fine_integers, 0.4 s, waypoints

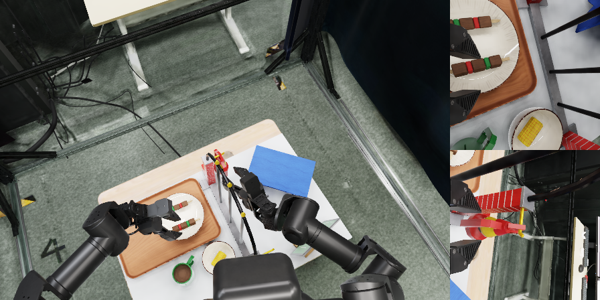R 497 -10 169, 75 41 -51, 48 -88 0, 40. L 354 199 89, 3 -47 -88, -100 -3 -1, 45. Camera 17 39 1359, 44 -3 -90, -11 -99 -2
49730,-983,16853,-24588,-6297,-13996,3981,35447,19885,8876,19832,-19210,5131,4495

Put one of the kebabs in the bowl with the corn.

49739,-982,16865,-24593,-6296,-13988,4034,36134,21173,8724,21298,-16796,6419,4393
